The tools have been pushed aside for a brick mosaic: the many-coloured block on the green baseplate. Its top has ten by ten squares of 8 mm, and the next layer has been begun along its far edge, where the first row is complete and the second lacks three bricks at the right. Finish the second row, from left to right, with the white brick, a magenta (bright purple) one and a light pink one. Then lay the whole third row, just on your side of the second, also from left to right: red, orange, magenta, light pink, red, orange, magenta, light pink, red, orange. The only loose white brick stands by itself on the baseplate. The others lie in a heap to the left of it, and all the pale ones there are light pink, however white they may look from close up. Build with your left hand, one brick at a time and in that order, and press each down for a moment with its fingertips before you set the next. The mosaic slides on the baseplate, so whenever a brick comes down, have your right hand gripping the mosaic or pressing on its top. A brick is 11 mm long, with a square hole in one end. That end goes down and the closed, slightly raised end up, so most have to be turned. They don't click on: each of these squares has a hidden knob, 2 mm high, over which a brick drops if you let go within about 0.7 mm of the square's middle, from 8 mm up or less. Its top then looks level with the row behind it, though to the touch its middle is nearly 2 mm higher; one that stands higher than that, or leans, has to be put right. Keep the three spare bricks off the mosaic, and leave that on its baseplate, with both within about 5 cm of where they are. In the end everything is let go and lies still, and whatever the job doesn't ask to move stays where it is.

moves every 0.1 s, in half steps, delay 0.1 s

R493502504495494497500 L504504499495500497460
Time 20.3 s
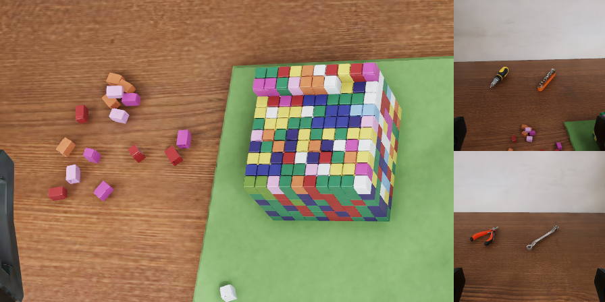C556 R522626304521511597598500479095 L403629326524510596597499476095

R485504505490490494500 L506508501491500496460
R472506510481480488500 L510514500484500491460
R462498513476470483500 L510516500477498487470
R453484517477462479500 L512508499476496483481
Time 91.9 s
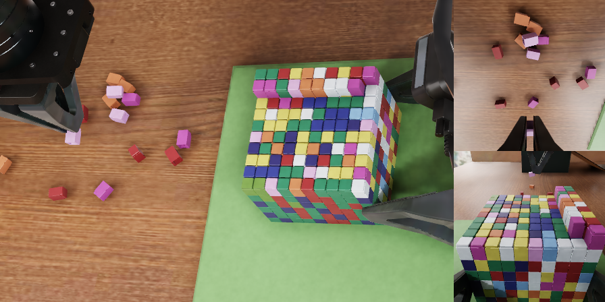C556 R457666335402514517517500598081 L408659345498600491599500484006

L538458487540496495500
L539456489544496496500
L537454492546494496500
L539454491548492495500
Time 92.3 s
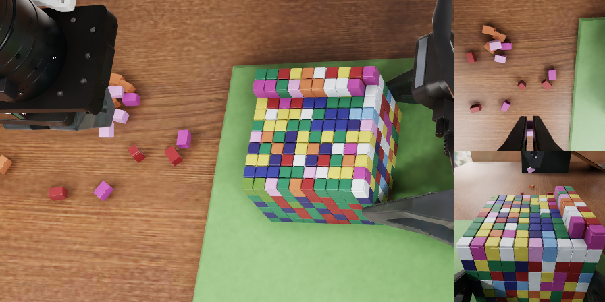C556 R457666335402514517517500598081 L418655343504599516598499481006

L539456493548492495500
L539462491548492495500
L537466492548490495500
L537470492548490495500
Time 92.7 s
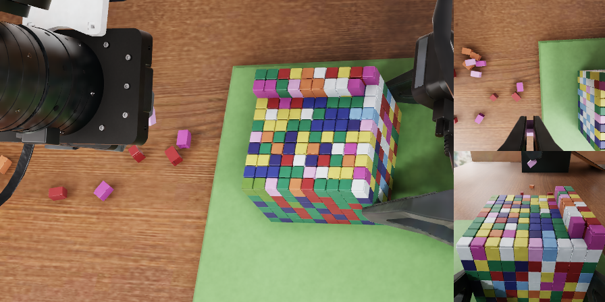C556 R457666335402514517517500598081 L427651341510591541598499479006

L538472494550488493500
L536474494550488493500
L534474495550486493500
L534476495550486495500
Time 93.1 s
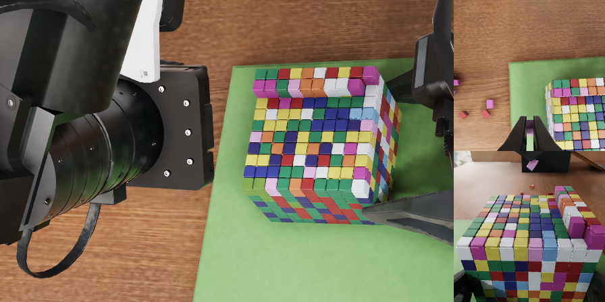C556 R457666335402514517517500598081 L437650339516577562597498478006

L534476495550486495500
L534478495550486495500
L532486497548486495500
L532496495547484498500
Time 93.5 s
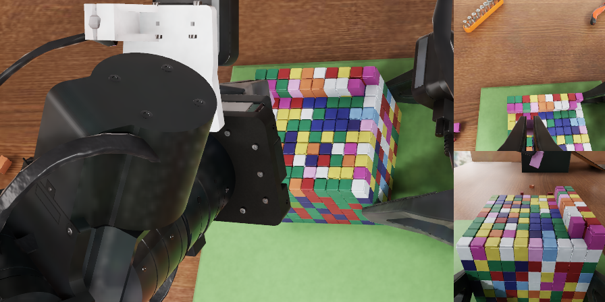C556 R457666335402514517517500598081 L447648337521558579597496477006

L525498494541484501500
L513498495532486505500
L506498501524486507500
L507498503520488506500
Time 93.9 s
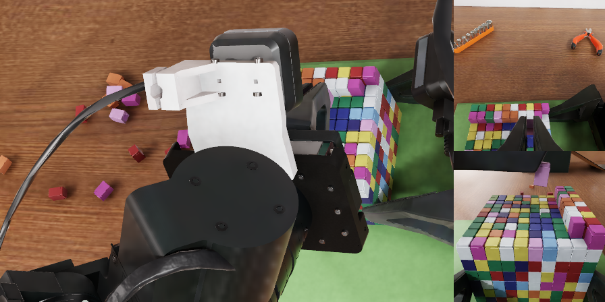C556 R457666335402514517517500598081 L455649336521539590598496479006

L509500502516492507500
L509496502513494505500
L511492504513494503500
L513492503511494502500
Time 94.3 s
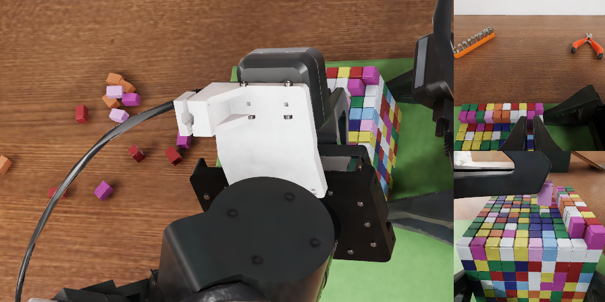C556 R457666335402514517517500598081 L457651336519535592598498480006

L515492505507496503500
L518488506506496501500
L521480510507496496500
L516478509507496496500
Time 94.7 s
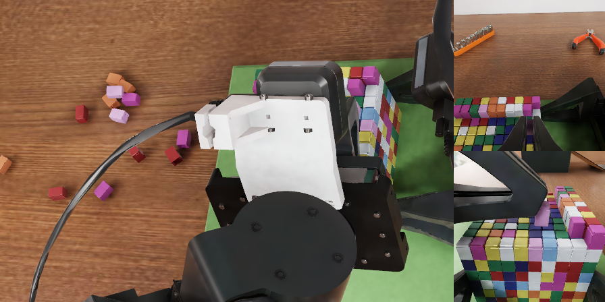C556 R457666335402514517517500598081 L458654335518534592598501481006

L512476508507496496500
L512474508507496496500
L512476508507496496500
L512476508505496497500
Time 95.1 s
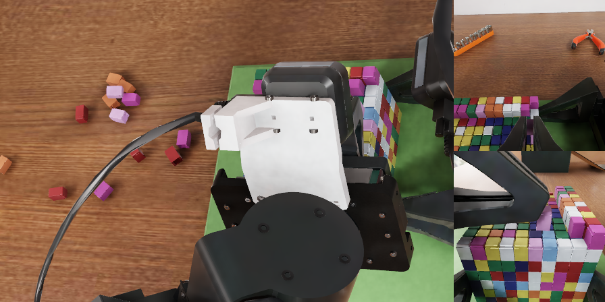C556 R457666335402514517517500598081 L459653336518533593598500481006

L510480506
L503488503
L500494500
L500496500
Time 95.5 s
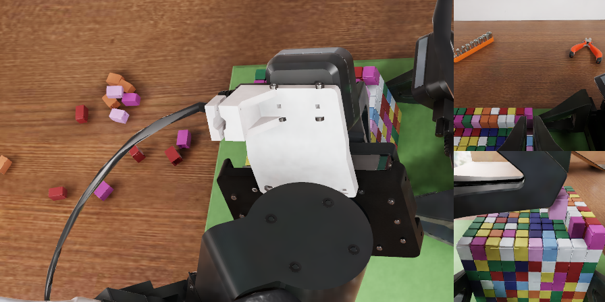C556 R457666335402514517517500598081 L460651336517532593598500483006

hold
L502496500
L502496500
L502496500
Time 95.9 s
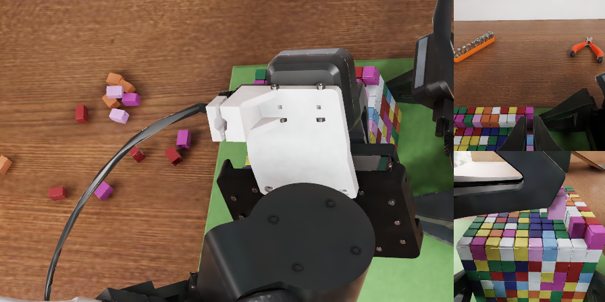C556 R457666335402514517517500598081 L460651336516532593598500483006

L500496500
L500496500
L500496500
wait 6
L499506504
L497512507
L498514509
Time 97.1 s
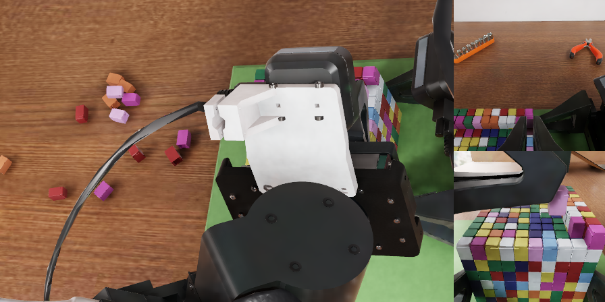C556 R457666335402514517517500598081 L460650336517531594598499483006

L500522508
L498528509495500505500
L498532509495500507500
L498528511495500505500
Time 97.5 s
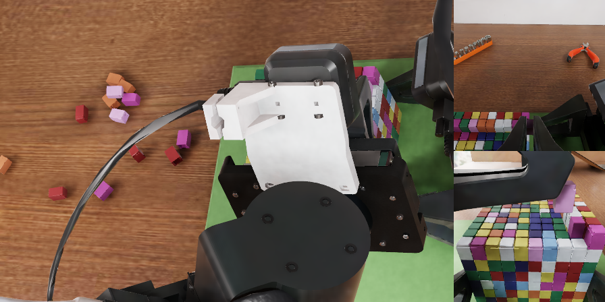C556 R457666335402514517517500598081 L461650337517530594598498482006

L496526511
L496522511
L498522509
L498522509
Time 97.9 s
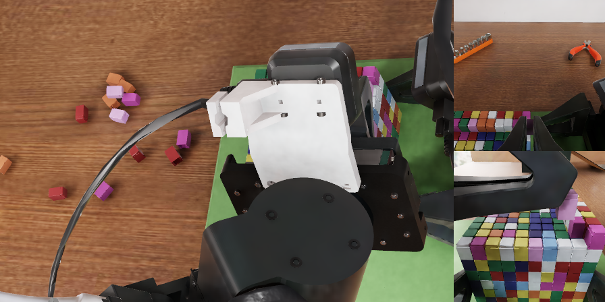C556 R457666335402514517517500598081 L461651337517531594598499482006

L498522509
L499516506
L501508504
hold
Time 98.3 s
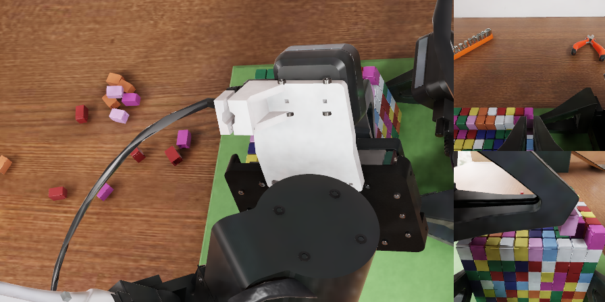C556 R457666335402514517517500598081 L460654338517533593598500483006

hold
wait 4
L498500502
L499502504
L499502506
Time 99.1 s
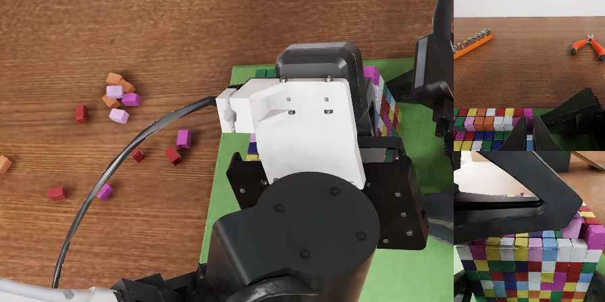C556 R457666335402514517517500598081 L460654338517532593598500483006

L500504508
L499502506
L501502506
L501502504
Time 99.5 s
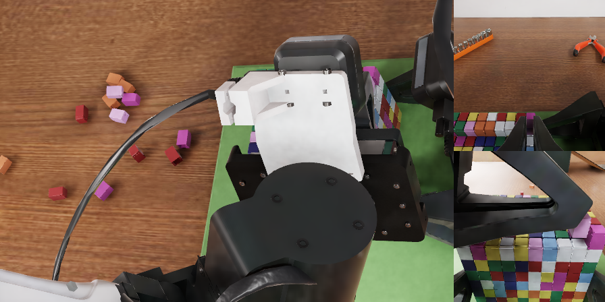C556 R457666335402514517517500598081 L460654340516532593599500483006

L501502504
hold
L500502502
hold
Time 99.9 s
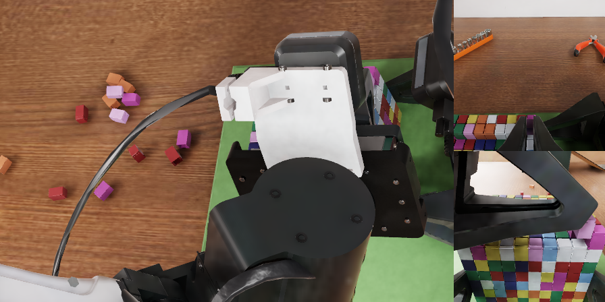C556 R457666335402514517517500598081 L460654340516533593598500483006

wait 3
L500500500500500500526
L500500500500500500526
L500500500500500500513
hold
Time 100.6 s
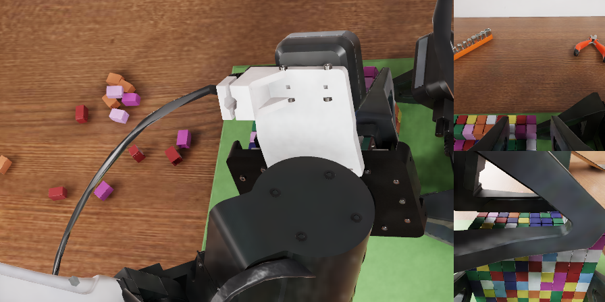C556 R457666335402514517517500598081 L460655340517533593598500483031

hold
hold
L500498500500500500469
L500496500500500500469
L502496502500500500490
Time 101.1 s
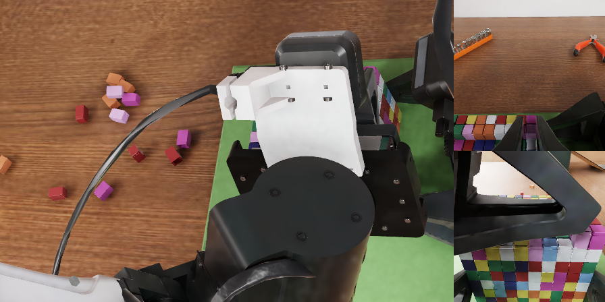C556 R457666335402514517517500598081 L460654340517533593598500483000

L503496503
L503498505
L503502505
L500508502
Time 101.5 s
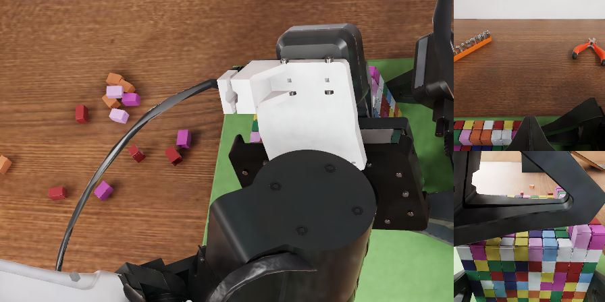C556 R457666335402514517517500598081 L461654341517532593598499483000

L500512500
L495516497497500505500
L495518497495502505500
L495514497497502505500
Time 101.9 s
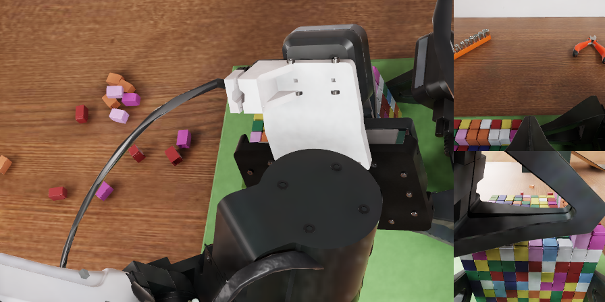C556 R457666335402514517517500598081 L461655341517533593598500483000

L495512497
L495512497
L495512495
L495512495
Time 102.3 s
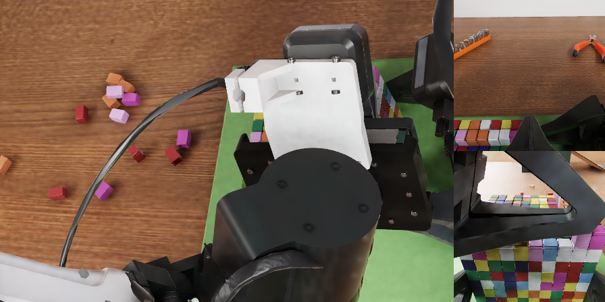C556 R457666335402514517517500598081 L461655341517533593598500482000

L495512495
L495512497
L495512497
L495512497
L495512497
L495510497
L495510497
L495510497
L493510497
L495510497
L500464498503500493500
L506418499509498484500
L503402497509498484500
L503394497510496481500
L488416501503490485500
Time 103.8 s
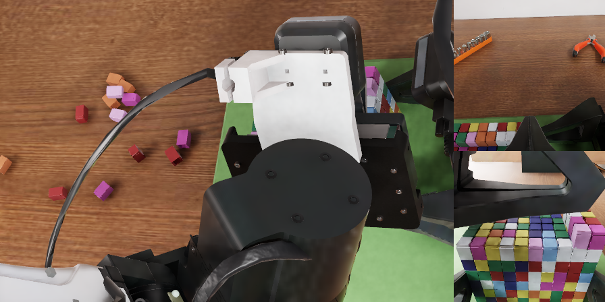C556 R457666335402514517517500598081 L460651341517534592598502481000

L472438504497484486500
L453448510490472484500
L440450517487464480500
L466436522498468472500
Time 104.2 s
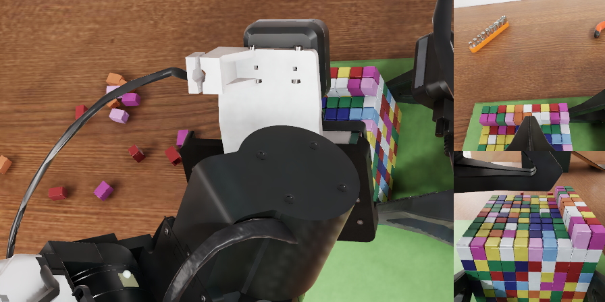C556 R457666335402514517517500598081 L449653338504549587598514488000

L468436523499466467500
L457446520494464473500
L470446521500470471500
L475442524500468465500
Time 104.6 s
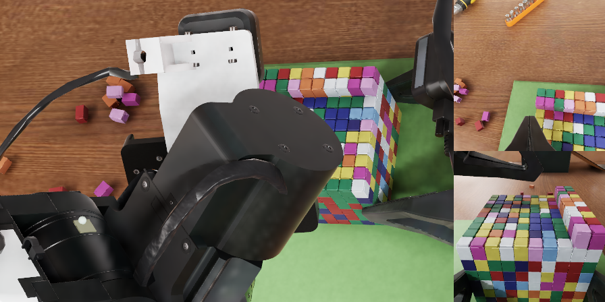C556 R457666335402514517517500598081 L439654339489557581599514503000

L466446522497466468500
L452454523493460467500
L456460524494458464500
L461474525494458464500
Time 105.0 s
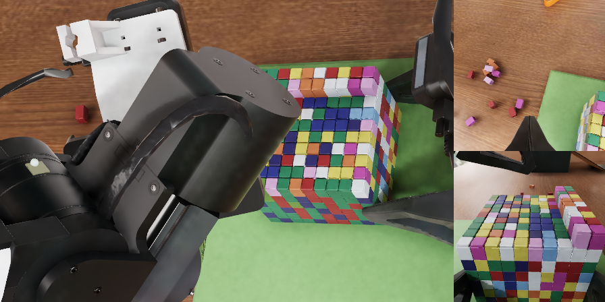C556 R457666335402514517517500598081 L427655339476568569597514519000

L464486524494458464500
L471498525495460466500
L481506525497466470500
L489508523498470474500
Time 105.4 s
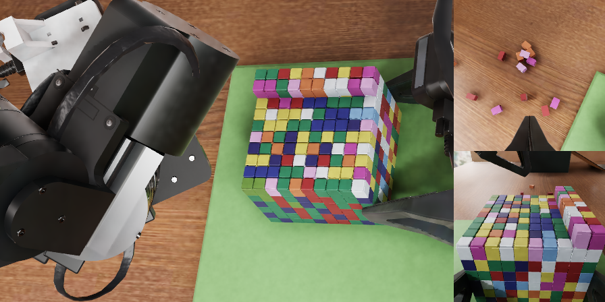C556 R457666335402514517517500598081 L417660340470577556592509538000

L503494522504480481500
L505490523506484482500
L508486527509486484500
L505488530509486486500
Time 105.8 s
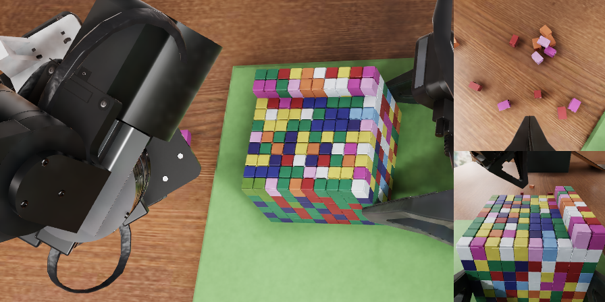C556 R457666335402514517517500598081 L414664339469582548589508545000

L507486529510486488500
L509484531511488487500
L513476532515490486500
L516476533516492488500
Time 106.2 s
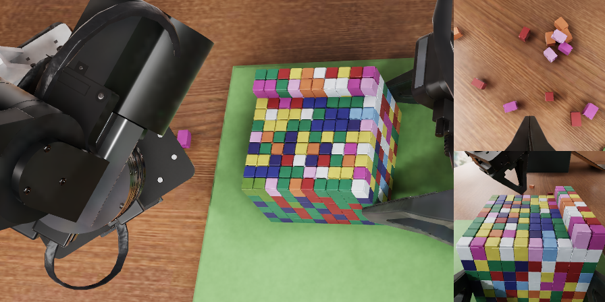C556 R457666335402514517517500598081 L413667339468584544587508548000

L514480534516494490500
L511484532515494493500
L511482530515494493500
L512478526515496493500
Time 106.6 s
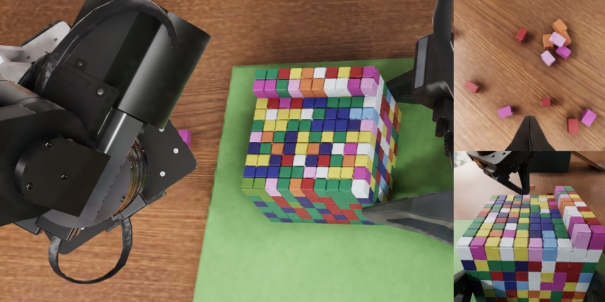C556 R457666335402514517517500598081 L413669340469584544587506549000

L512474526515496493500
L512474524515496495500
L510474525513496495500
L510474525513496495500
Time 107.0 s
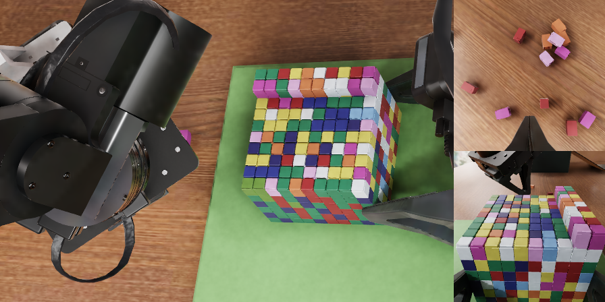C556 R457666335402514517517500598081 L413669341470584544587505550000

L509476521513496495500
L509476521511496495500
L506478517510496498500
L503480514508498498500
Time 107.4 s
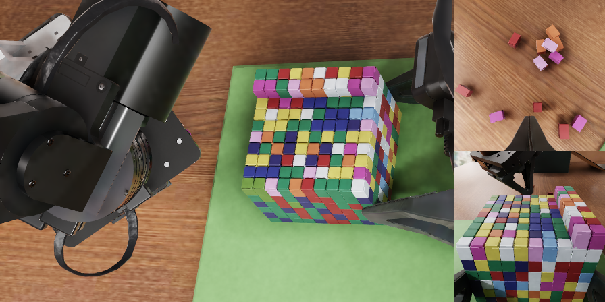C556 R457666335402514517517500598081 L414668342470584546586502551000

L499488506
L500492502
hold
hold
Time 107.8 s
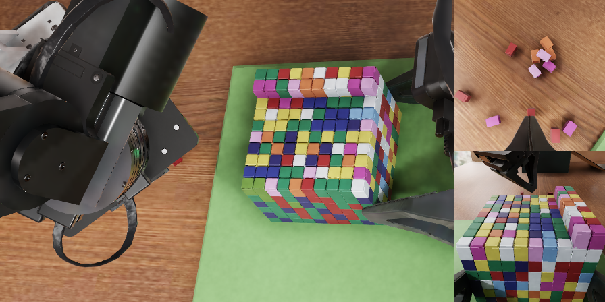C556 R457666335402514517517500598081 L414666344470582548586501551000

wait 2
L503480503508516498500
L506462509517530494500
L498470500515544501500
L489500486503554512500
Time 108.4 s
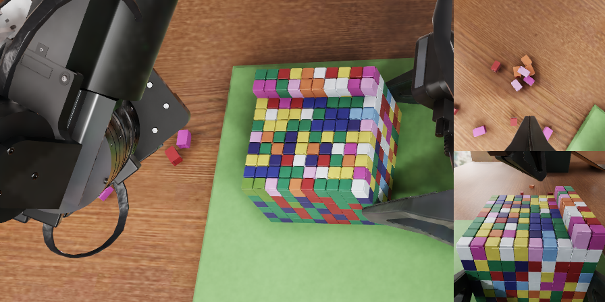C556 R457666335402514517517500598081 L416657348480576563589487544000

L486534474493560522500
L489550470487564525500
L493554469487566523500
L497554470486568521500
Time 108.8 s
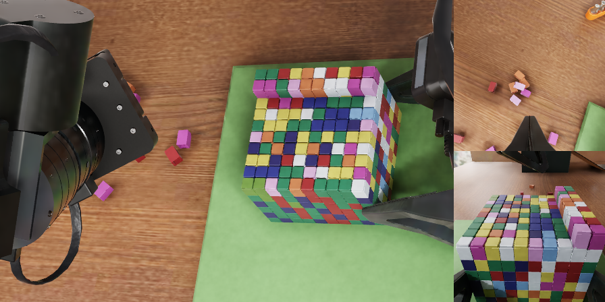C556 R457666335402514517517500598081 L413659348491572568598492521000

L501552469488568519500
L505548468487566515500
L507542468488556511500
L512534471492556508500
